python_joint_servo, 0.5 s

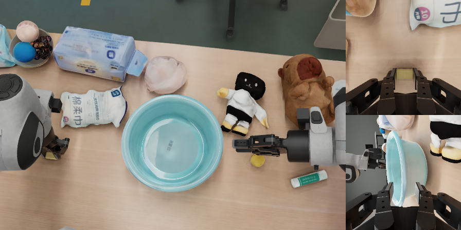R joints -6 19 -5 -147 70 104 -120, 350 -105 102, -9 94 -34, 2 -34 -94, 38. L joints 42 4 -16 -166 15 158 -37, 263 373 26, -20 -2 -98, 7 -100 0, 27. Camera 142 27 1020, 27 5 -96, 18 -98 0
right.servo_j([-0.097, 0.328, -0.081, -2.561, 1.224, 1.816, -2.103])
right.gripper.move(0.038)
left.servo_j([0.732, 0.076, -0.280, -2.892, 0.258, 2.765, -0.654])
left.gripper.move(0.027)

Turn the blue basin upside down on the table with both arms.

right.servo_j([-0.098, 0.328, -0.080, -2.561, 1.224, 1.816, -2.102])
left.servo_j([0.714, -0.090, -0.312, -2.889, -0.005, 2.604, -0.438])
left.gripper.move(0.042)
